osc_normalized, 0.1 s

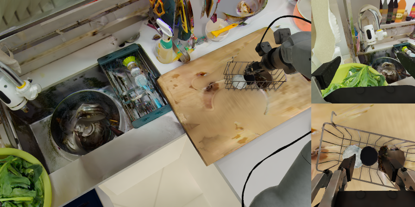R 411 -606 99, 29 -9 -95, -33 -95 -1, 53. L 416 322 319, 92 -27 -29, -28 -96 2, 100. Camera 143 -12 971, 36 -21 -91, -51 -86 0

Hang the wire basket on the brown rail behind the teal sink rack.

[0.000, 0.001, 0.081, 0.000, 0.000, 0.000, -0.06, 0.000, 0.000, 0.000, 0.000, 0.000, 0.000, -1.00]
